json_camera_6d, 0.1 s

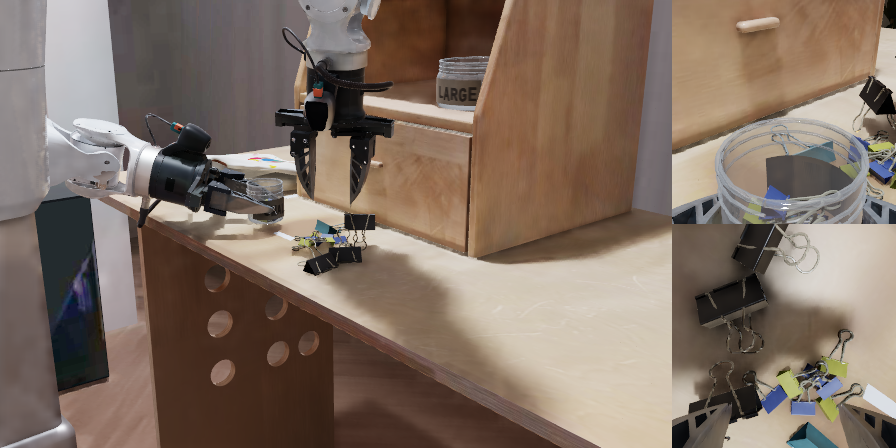R -5 -35 975, -1 93 36, -96 -10 25, 49. L -101 -27 1075, 96 26 -1, -9 29 -95, 50. Camera 323, -1 -96 -29
{"right": {"position": [-0.005, -0.035, 0.975], "rotation": [-0.266, 0.344, -0.901, -0.964, -0.101, 0.246], "gripper": 0.049}, "left": {"position": [-0.101, -0.027, 1.075], "rotation": [0.246, -0.920, -0.305, -0.093, 0.290, -0.952], "gripper": 0.050}}

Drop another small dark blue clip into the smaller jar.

{"right": {"position": [-0.009, -0.029, 1.016], "rotation": [-0.331, 0.284, -0.900, -0.943, -0.102, 0.315], "gripper": 0.049}, "left": {"position": [-0.101, -0.027, 1.075], "rotation": [0.246, -0.920, -0.306, -0.093, 0.292, -0.952], "gripper": 0.009}}
